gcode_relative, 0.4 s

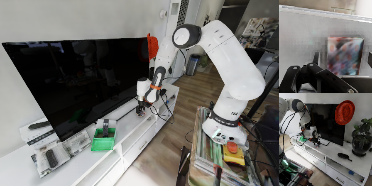R 523 -34 17, 0 -1 -100, 6 100 -1, 85. Camera 199 598 678, 41 -74 -53, -86 -50 3

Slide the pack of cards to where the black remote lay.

G91 G1 X0.2 Y-0.1 Z0.5 A0.0 B0.0 C0.0 S84.4
